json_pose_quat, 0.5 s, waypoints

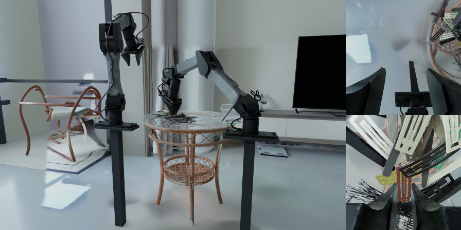R 307 113 18, 14 26 -96, 87 -49 -1, 19. L 295 350 308, 54 -1 -84, -3 -100 -1, 59. Camera -959 -281 252, 94 29 -18, 30 -95 0
{"right": {"position": [0.307, 0.113, 0.018], "rotation": [0.077, -0.855, -0.497, -0.124], "gripper": 0.019}, "left": {"position": [0.295, 0.350, 0.308], "rotation": [0.000, -0.960, 0.018, -0.279], "gripper": 0.059}}

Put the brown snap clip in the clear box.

{"right": {"position": [0.294, 0.099, 0.070], "rotation": [0.095, -0.848, -0.494, -0.165], "gripper": 0.006}, "left": {"gripper": 0.061}}
